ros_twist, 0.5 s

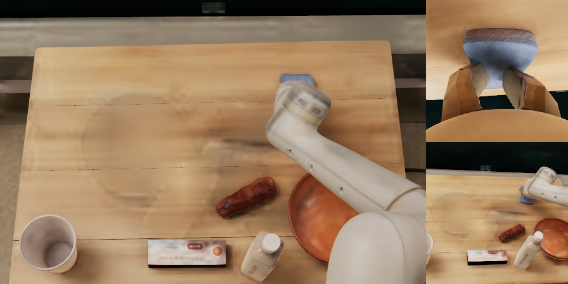R 816 -195 23, 59 -11 -80, 20 98 1, 65. Camera 145 -1 1326, 39 -1 -92, -2 -100 0

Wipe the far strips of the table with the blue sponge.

twist: {linear: {x: -0.002, y: -0.260, z: -0.001}, angular: {x: 0.01, y: 0.00, z: -0.27}}
gripper: {position: 0.058}
